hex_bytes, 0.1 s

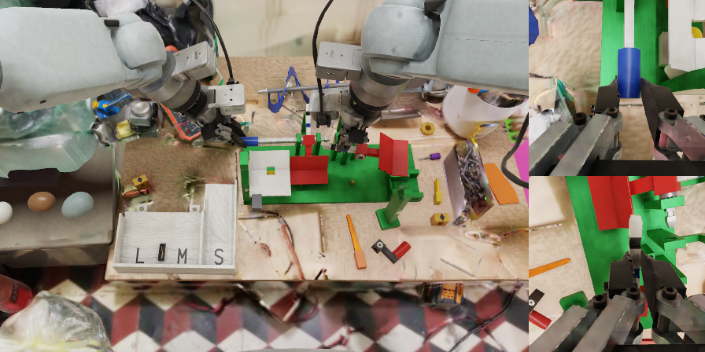R 133 725 414, -11 99 4, 14 -2 99, 8. L -45 762 450, 49 87 1, 3 0 -100, 18. Camera 844, -1 90 44, 100 1 0

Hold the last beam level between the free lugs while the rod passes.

7EF84080F7FD80C8FDFFF800800800800800800D7F
